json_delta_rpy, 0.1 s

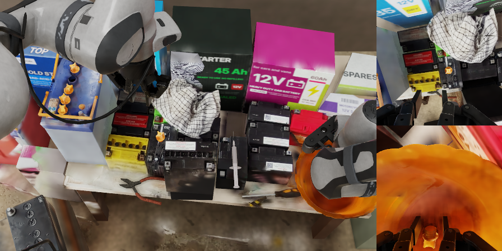R 427 -351 17, 0 0 -100, 63 -78 0, 36. L 530 121 265, -1 2 -100, -28 -96 -2, 34. Camera 11 10 1049, 49 1 -87, 0 -100 -1

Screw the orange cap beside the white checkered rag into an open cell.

{"right": {"grip": 0.41}, "left": {"position": {"x": -2.2, "y": -6.1, "z": -12.5}, "rotation": {"roll": -0.1, "pitch": 0.1, "yaw": 0.5}}}
